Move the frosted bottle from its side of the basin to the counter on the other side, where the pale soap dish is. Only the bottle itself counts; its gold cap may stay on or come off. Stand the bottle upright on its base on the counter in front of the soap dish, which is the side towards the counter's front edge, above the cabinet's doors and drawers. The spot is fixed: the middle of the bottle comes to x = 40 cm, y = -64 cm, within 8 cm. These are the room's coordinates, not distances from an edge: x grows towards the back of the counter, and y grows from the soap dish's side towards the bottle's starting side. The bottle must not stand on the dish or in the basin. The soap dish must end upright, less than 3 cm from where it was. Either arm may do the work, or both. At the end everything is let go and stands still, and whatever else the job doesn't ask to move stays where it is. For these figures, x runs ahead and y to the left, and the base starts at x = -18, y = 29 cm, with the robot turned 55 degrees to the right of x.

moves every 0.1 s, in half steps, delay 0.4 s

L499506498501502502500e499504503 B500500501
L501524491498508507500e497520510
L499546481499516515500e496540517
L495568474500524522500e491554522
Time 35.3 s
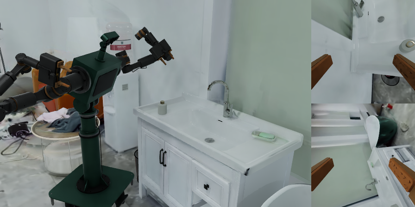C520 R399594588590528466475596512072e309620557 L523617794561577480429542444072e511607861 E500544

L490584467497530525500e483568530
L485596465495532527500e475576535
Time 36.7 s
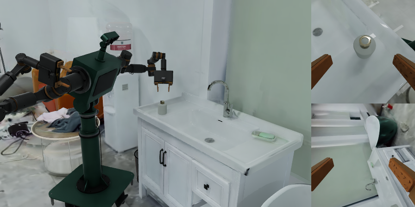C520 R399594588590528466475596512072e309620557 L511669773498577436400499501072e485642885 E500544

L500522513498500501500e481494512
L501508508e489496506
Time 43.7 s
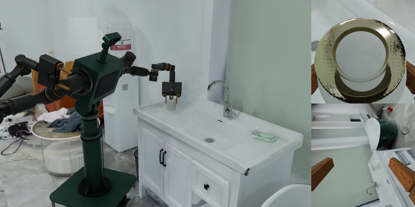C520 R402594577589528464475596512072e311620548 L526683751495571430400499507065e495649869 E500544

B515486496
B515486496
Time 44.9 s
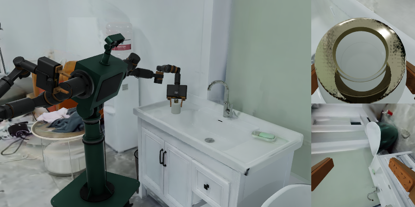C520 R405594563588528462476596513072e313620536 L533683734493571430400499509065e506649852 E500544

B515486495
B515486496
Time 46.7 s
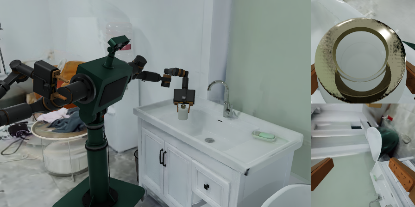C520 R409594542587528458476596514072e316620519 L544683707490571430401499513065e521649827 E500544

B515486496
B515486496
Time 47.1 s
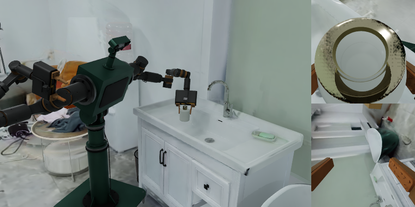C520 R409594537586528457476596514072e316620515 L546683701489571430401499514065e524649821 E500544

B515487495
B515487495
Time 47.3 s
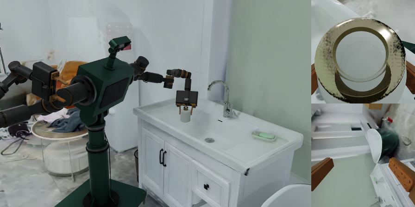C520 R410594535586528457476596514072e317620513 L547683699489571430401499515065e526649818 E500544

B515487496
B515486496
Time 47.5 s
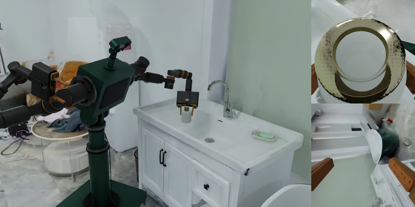C520 R410594533586528457476596515072e317620511 L548683696489571430401499515065e527649815 E500544

B515486496
B511489497
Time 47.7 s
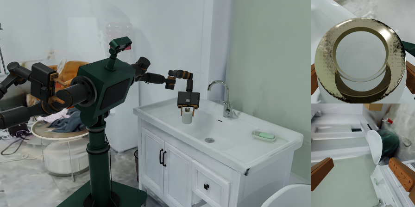C520 R410594530586528456476596515072e317620509 L549683692489571430401499516065e529649812 E500544

B508493498
B504496499
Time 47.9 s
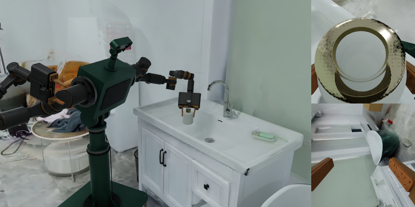C520 R411594528585528456476596515072e317620508 L550683690488571430401499516065e530649810 E500544

hold
hold
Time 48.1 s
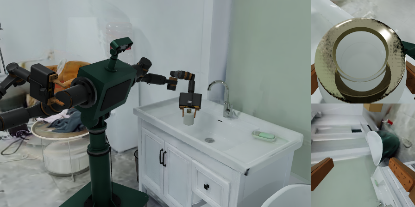C520 R411594526585528456477596515072e317620506 L551683687488571430401499516065e532649807 E500544

hold
L510500497500498500500e503502496
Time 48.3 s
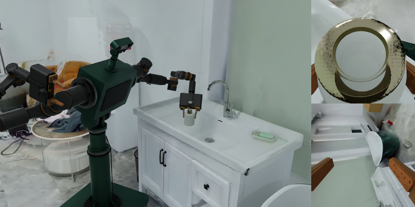C520 R411594524585528455477596515072e318620504 L551683685488571430401499517065e533649805 E500544

L536500483499492498500e511510483
L570500466496484497500e525520465
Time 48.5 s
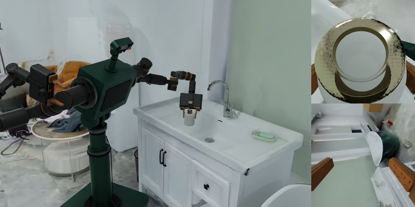C520 R411594524585528455477596515072e318620504 L552683685488571430401499517065e533649805 E500544

L600500450496476497500e534530444
L625498437496470500500e542536424
L638496424494466501500e549536407
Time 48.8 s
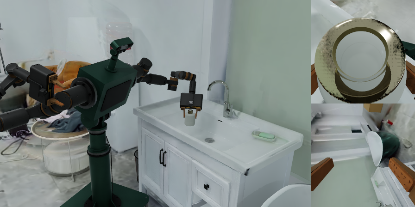C520 R411594524585528455477596515072e318620504 L554683684489571430401499515065e533650804 E500544

L647498415494462501500e548536392
L646500408496460500500e547532377
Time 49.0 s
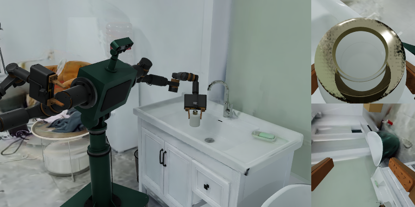C520 R411594524585528455477596515072e318620504 L563683680495570429400501507065e536652800 E500544

L637504404496460502500e541526366
L623506398497462504500e534518356
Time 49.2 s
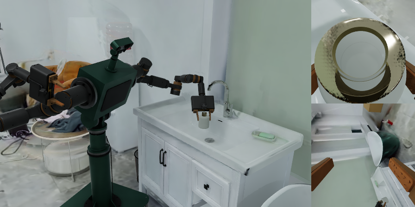C520 R411594524585528456477596515072e318620504 L577683674504569428400501494065e541656791 E500544

L607508397498462505500e526510354
L587508399500464504500e515500355
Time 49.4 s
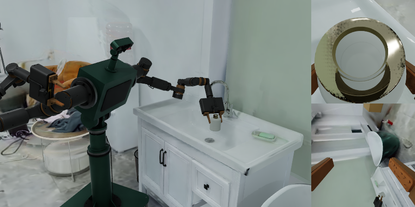C520 R411594524585528456477596515072e318620504 L594683665516568428402500479065e545660780 E500544

L568510401502466504500e504494360
L549510407504470503500e495490369
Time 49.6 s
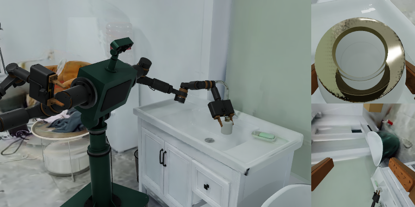C520 R411594524585528456477596515072e318620504 L609684655526568431407499464065e549662765 E500544

L531506416503476501500e489486384
L517504428504480500500e485484402
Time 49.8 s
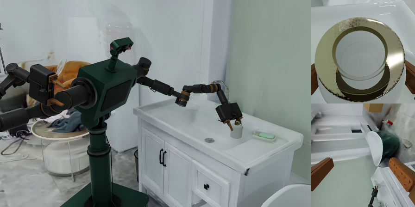C520 R411594524585528455477596515072e318620504 L620686645535568436413498451065e551663750 E500544

L508504442504484500500e483484419
L502500456502488499500e486488442
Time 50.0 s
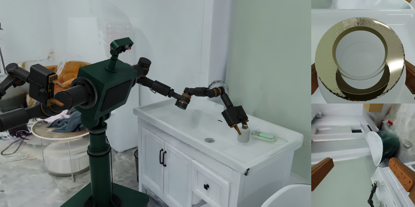C520 R411594524585528455477596515072e318620504 L628687636542569442420497440065e552662736 E500544

L498498474502494499500e491494469
L499500489e496496488
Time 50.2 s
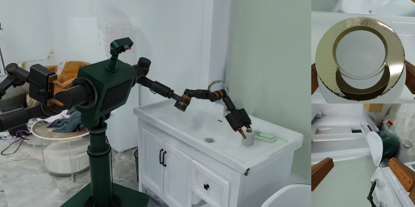C520 R411594524585528455477596515072e317620504 L631688628547570447426498433065e550661725 E500544

hold
hold
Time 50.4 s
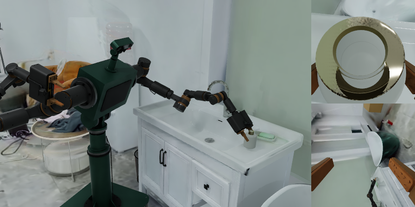C520 R411594524585528455477596515072e317620504 L632688623550571450430499429065e549659717 E500544

hold
hold
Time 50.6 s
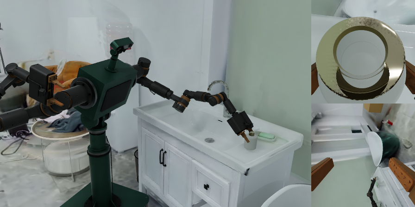C520 R411594524585528455477596515072e317620504 L631688620551571451431499427065e548659714 E500544

hold
L501502502
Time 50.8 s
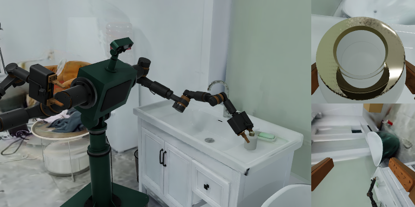C520 R411594524585528455477596515072e317620505 L631689620551571452431499427065e548659714 E500544

L500506500
L500510500
L498506501
L498504501
L500506500
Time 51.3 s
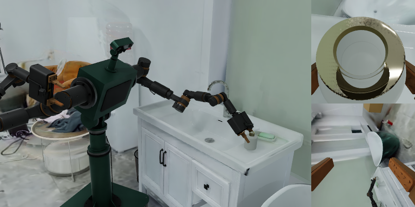C520 R411594524585528455477596515072e317620505 L631689620551571451431499427065e548659714 E500544

L500508500
L500506500
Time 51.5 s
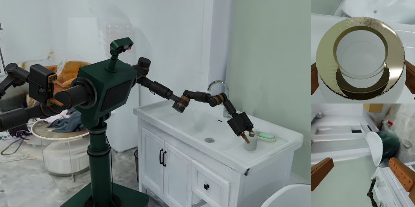C520 R411594524585528455477596515072e317620505 L631690620551571451431499427065e548659714 E500544

L500504500
hold
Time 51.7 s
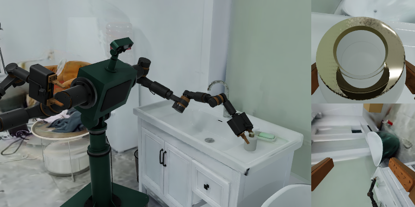C520 R411594524585528455477596515072e317620505 L631690620551571451431500427065e548660714 E500544

L500504500
L500504500
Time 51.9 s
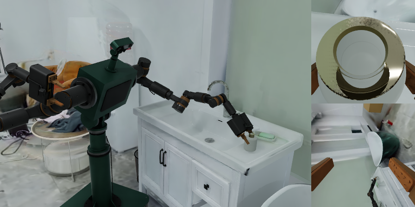C520 R411594524585528455477596515072e317620505 L631691620551571451431499427065e548660714 E500544

L500504500
L500504500
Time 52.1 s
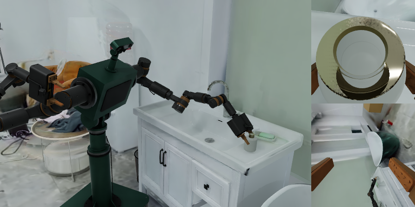C520 R411594524585528455477596515072e317620505 L631691620551571452431500427065e548660714 E500544

L500504500
L500506500
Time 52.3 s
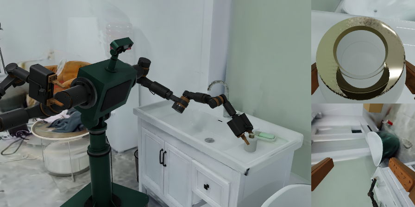C520 R411594524585528455477596515072e317620505 L631692620551571451431499427065e548660714 E500544

L500504500
L500504500
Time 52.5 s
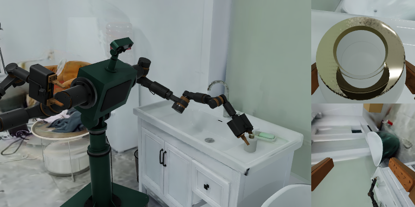C520 R411594524585528455477596515072e317620505 L631692620551571451431499427065e547660714 E500544

L500504500
L500504500
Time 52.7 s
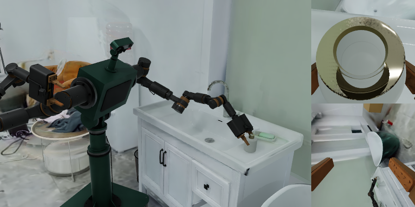C520 R411594524585528455477596515072e317620505 L631693620551571451431499427065e547660714 E500544

hold
hold
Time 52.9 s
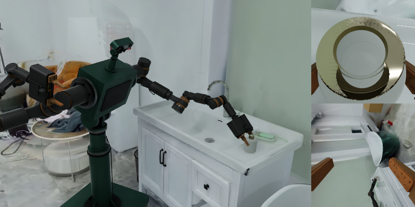C520 R411594524585528455477596515072e317620505 L632693620551571452431499427065e547661714 E500544

hold
hold
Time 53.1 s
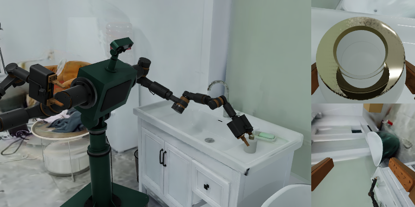C520 R411594524585528455477596515072e317620505 L631694620551571451431499427065e547661714 E500544

L500500500500500500514
L500500500500500500508
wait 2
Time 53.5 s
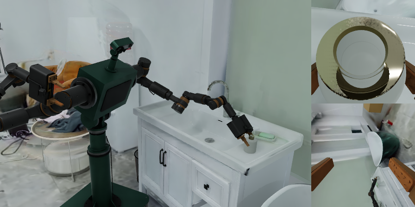C520 R411594524585528455477596515072e317620505 L631694620551571451431499427065e547661714 E500544

hold
hold
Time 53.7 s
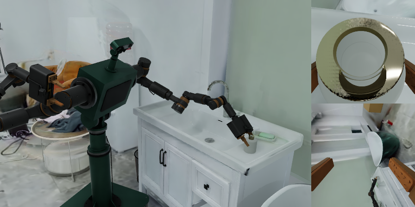C520 R411594524585528455477596515072e317620504 L631694620551571451431499427070e547661714 E500544

L494494510
L489488517
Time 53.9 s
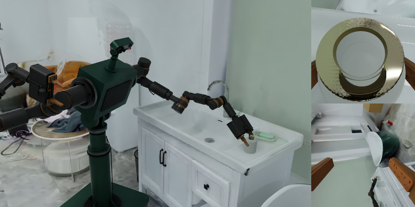C520 R411594524585528455477596515072e317620505 L631694620551571451431499427073e547661714 E500544

L485486519
L484484517
L486482516
L486482516
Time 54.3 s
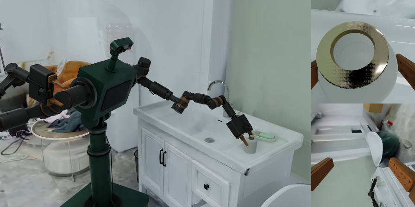C520 R411594524585528455477596515072e317620505 L630693620551571451431500428073e547661715 E500544

L483482516
L485482515
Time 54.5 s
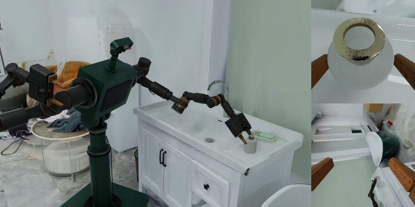C520 R411594524585528455477596515072e317620505 L629691622551571451431500428073e547663717 E500544

L487480514
L487478514
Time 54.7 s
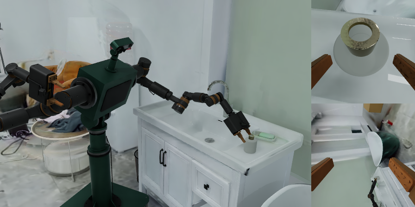C520 R411594524585528455477596515072e317620505 L627689624551571451431500428073e548663719 E500544

L489478513
L489478513
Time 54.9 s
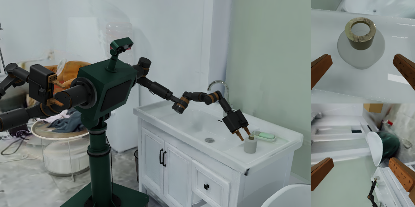C520 R411594524585528455477596515072e317620505 L625687625551571451431500428073e548664721 E500544

L489476513
L491482509
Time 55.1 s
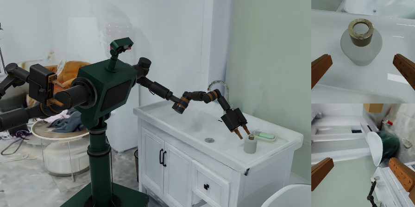C520 R411594524585528455477596515072e317620505 L624685627551571451431500428073e548664722 E500544

L497492504
hold
